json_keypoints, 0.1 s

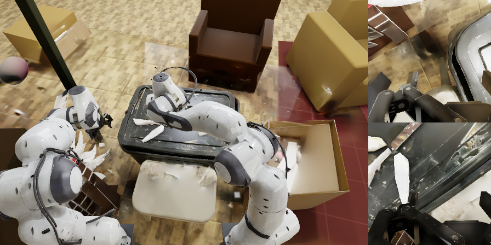R 553 56 223, 1 -1 -100, -75 -67 0, 88. L 501 400 202, 0 -1 -100, 82 -57 1, 87. Camera -95 -40 1177, 56 0 -83, -1 -100 -1
{"right": {"points": [552.2, 57.0, 343.3, 593.3, 92.2, 223.5, 512.9, 20.5, 223.2]}, "left": {"points": [500.8, 400.8, 321.6, 545.0, 369.4, 201.9, 457.0, 430.8, 201.3]}}

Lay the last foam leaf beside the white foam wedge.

{"right": {"points": [549.3, 52.7, 347.3, 590.0, 87.9, 227.3, 509.7, 16.2, 227.3]}, "left": {"points": [500.7, 400.8, 321.5, 545.1, 369.3, 201.8, 456.9, 430.9, 201.3]}}
